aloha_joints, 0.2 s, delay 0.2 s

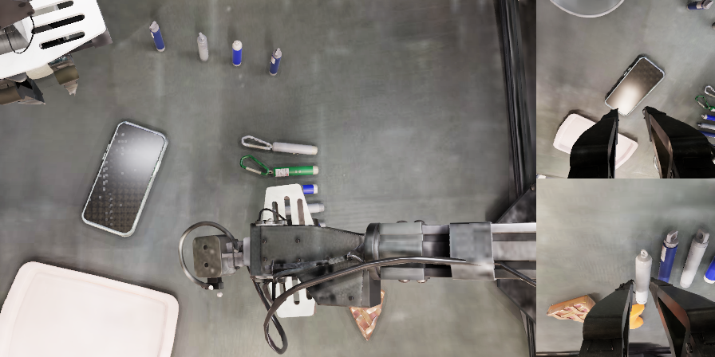R joints 0 24 8 -2 75 -4, 12 -103 31, 2 -31 -95, 100 7 0, 13. L joints 31 -3 9 1 84 -83, 168 184 201, 0 2 -100, 37 -93 -1, 25. Camera -3 1 701, 16 -7 -98, 0 -100 7
[0.545, -0.054, 0.162, 0.018, 1.466, -1.440, 0.38, -0.003, 0.424, 0.134, -0.030, 1.311, -0.062, 0.19]

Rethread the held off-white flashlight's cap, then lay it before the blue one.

[0.545, -0.054, 0.162, 0.018, 1.466, -1.440, 0.40, 0.007, 0.471, 0.113, -0.039, 1.311, -0.055, 0.00]
